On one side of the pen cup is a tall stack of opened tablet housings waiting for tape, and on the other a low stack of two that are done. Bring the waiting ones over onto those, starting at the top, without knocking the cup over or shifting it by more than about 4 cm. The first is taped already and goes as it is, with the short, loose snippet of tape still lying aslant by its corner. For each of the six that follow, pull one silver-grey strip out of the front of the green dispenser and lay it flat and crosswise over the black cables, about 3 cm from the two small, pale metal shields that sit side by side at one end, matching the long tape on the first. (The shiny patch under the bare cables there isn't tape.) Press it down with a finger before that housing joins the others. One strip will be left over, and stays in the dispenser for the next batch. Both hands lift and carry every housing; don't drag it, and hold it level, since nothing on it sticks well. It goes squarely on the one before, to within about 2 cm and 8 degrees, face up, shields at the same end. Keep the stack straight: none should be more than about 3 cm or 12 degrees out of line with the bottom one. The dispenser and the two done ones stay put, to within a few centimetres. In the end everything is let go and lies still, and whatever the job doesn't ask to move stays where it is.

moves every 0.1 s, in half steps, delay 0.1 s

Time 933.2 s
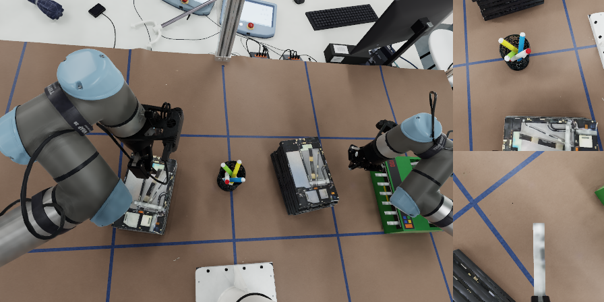C567 R648714326500600500586499449009 L485666307525597497487500401088

R468502486500412500491
R466502484500408500491
R466502484500404500491
R464500482500402500491
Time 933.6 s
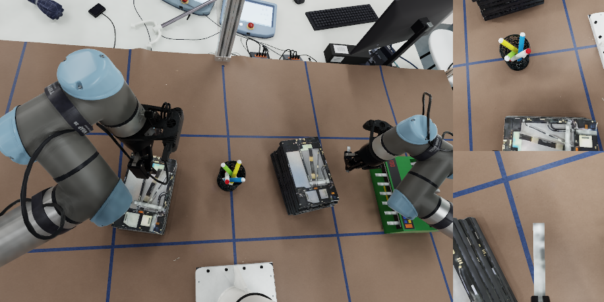C567 R644714324501600500599499488009 L485666307525597497487500401088

R464500482500400500491
R464500482498398500491
R464500482498396500491
R464500482498396500491
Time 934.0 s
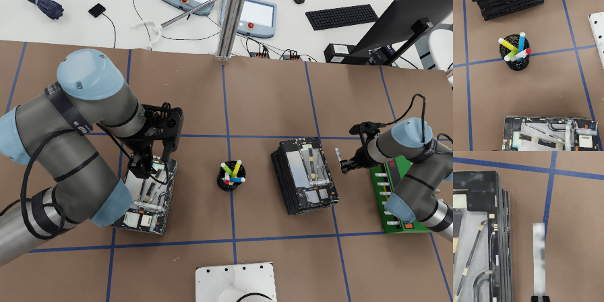C567 R641714322501600500597499525009 L485666307525597497487500401088

R464500482500398500491
R464500480500398500491
R464500480500400500491
R464500480500402500491
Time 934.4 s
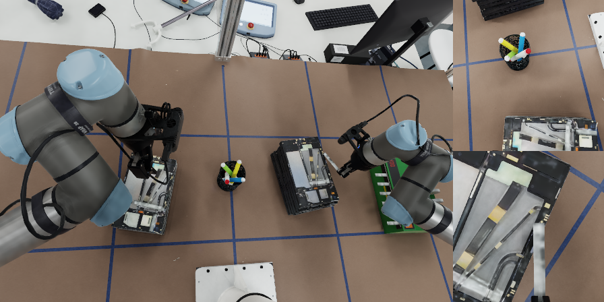C567 R636715319501600500574500567009 L485666307525597497487500401088

R466500482500406502491
R468498482500410502491
R468498484500414502491
R470498484500418500491
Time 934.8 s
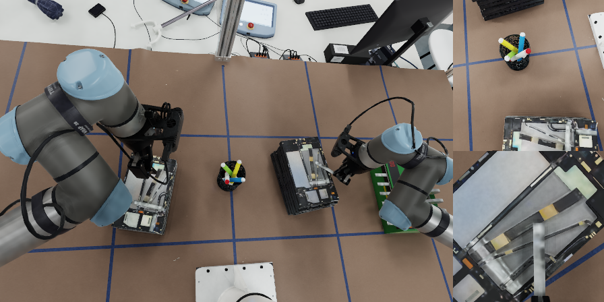C567 R632715317501600500547500588009 L485666307525597497487500401088

R472498484500422500491
R474500486500428500491
R476500486500434500491
R480500488500442500491
